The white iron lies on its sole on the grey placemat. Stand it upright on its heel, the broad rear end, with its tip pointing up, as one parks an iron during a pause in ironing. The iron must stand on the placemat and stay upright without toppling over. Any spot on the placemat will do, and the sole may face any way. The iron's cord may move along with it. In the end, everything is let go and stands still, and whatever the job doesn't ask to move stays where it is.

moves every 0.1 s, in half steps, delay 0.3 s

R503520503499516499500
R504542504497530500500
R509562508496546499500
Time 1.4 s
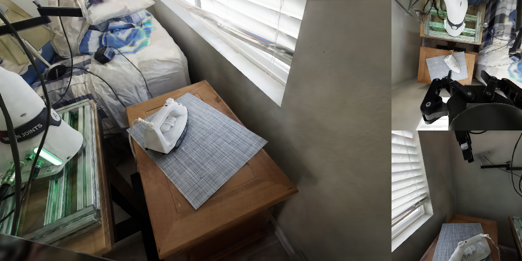C547 R451513377472596497452489587087e364436326

R509574511497554497500
R509576511497558497500
R508576512497558497500
R508574512496558496500
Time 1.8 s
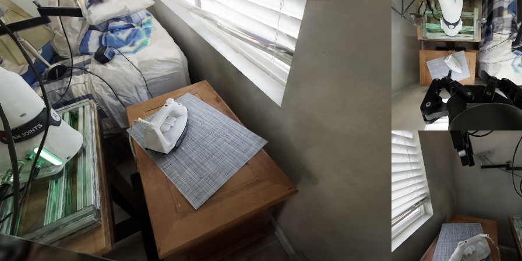C547 R452519377472596499467491594087e364436327

R508574512496560496500
R508574512496560496500
R506574511496560496500
R506574511496560496500
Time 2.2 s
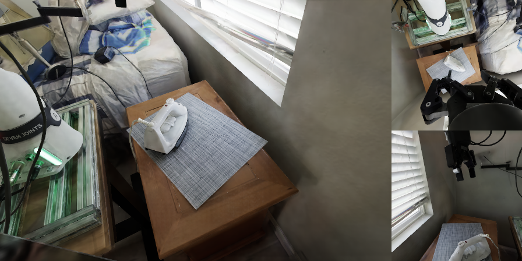C547 R453530378474596504493494600087e364435329

R506574511497560497500
R507576510497560497500
R507576510497560497500
R507576507494560497500
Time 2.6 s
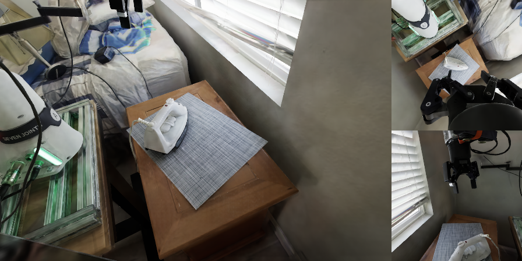C547 R454541380478597509521496598087e365435331

R507574507494560497500
R507574507494560497500
R507574507494560497500
R507576507496560499500
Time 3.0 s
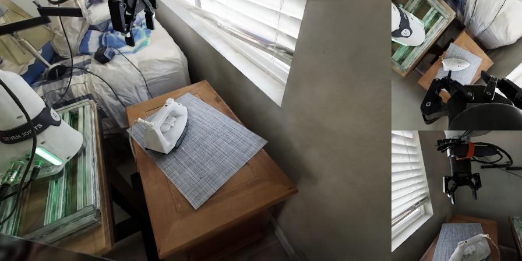C547 R455553381482598513551498586087e368434334

R507576507496560499500
R507576507496560499500
R507576504494560497500
R507576504494560497500
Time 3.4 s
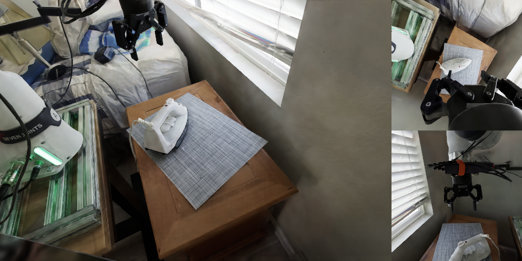C547 R456563382487598514571499571087e372434337

R507578504496558499500
R504578504496558499500
R506578503496560499500
R506578503496560499500
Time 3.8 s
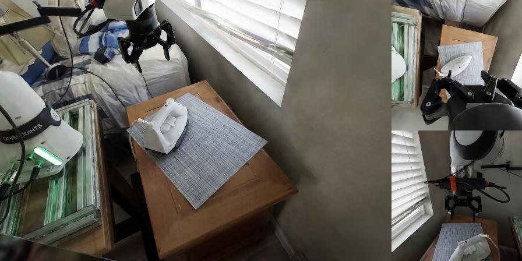C547 R457574383493599515588499548087e379433340

R504578504496560499500
R504558504497542500500
R503554503497540500500
R506548503499538499500
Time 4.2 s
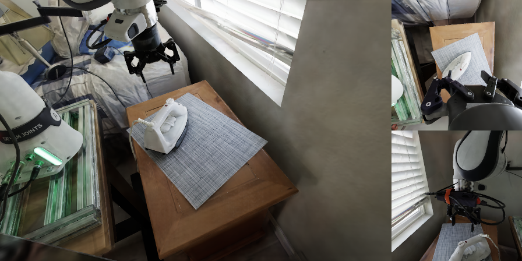C547 R458584383498599514598499522087e388434344

R506544503499538499500
R503534503499528499500
R503532503500524500500
R504526504500522500500
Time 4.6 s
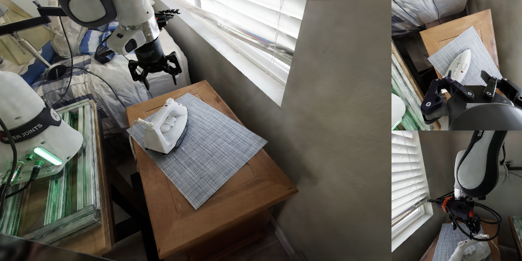C547 R458592383501599512600499504087e398435347

R504524504500522500500
R504522507500520500500
R505522510499520499500
R503522511499518499500
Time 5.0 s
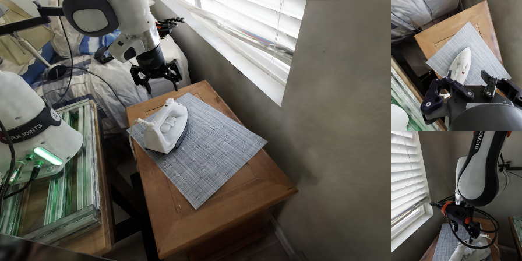C547 R458596382502599511600499494087e403437349

R503518511499516499500
R506514508500510500500
R509508505501506499500
R510504504
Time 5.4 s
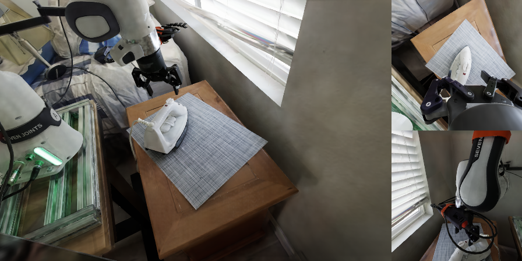C547 R457599383503599510599498486087e407438350

R509502503
R509500503
R507500504
R507500504
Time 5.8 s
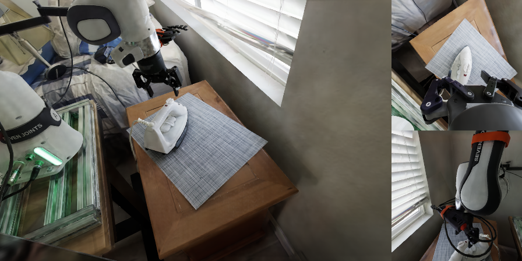C547 R458600383503599510599498484087e409439350

R504500501
hold
hold
hold
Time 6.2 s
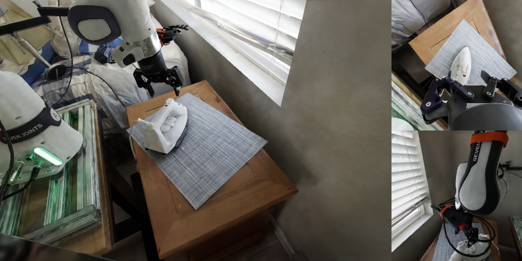C547 R458600383504599510598498482087e409439350

hold
hold
hold
R503530503499510501500
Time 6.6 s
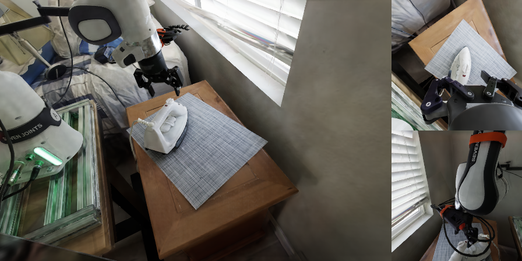C547 R459600383504599510598498483087e410439350

R506558503500518503500
R507574504500522503500
R504582507502524504500
R503578511503524506500
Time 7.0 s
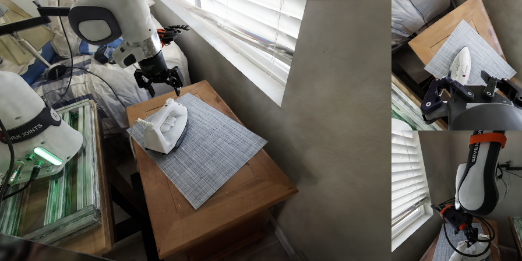C547 R459601383505599510598497481087e413441351

R503568514503522506500
R503556514502520504500
R505544513502518504500
R502534513501516501500
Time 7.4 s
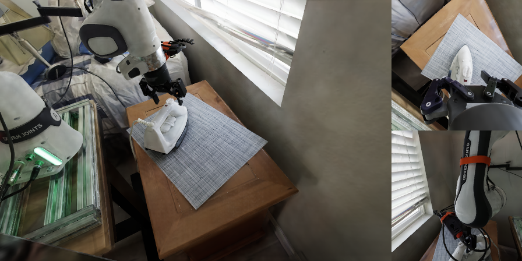C547 R459612383504599510596499472087e425447353

R502522510501512501500
R502518507501512501500
R500516506501512501500
R500518506500512500500
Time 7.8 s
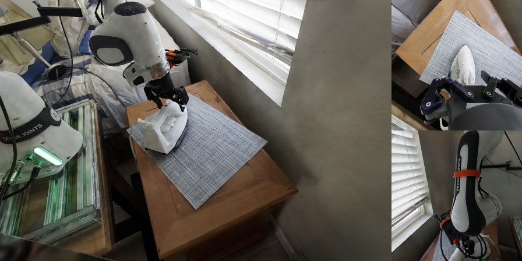C547 R460618384504599510594500467087e433453354

R500518506500512500500
R499514507500510500500
R499510507501508501500
R497506506501506501460
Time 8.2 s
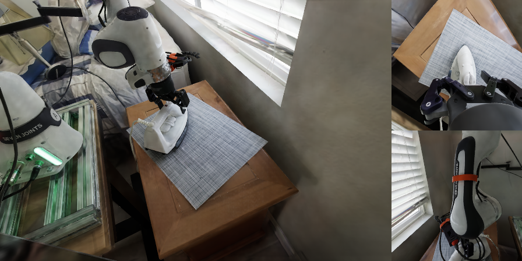C547 R460620384504599510593500464087e436455354

R499502504500504500460
R500500503500504500460
R499498504500504500460
R499498504500504500460
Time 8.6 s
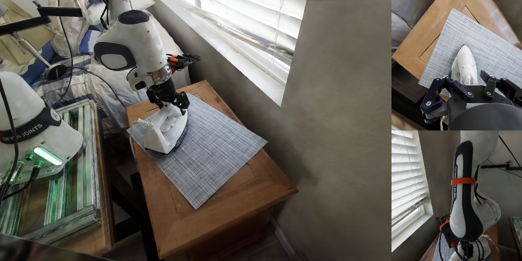C547 R460621384504599510593500463075e438457354

R497498503500502500460
R497498503500500500460
R499498501500500500460
R499498501500500500460
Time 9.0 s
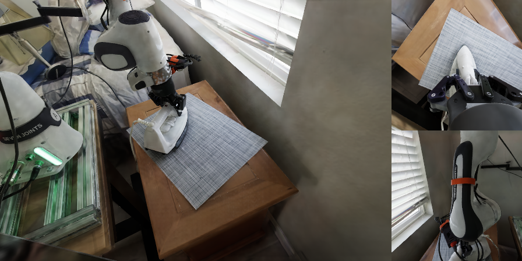C547 R460621384504599510592501461041e438457354

R499498501500500500460
hold
hold
hold
